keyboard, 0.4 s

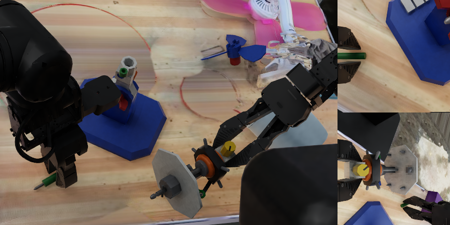R 265 756 386, -59 68 -43, -58 1 81, 30. L -28 834 357, 1 100 1, 61 0 -79, 23. Camera 850, 18 84 51, 98 -21 0

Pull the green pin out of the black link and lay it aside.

R> a6 f1 w1 q10 x12 L> w1 z7
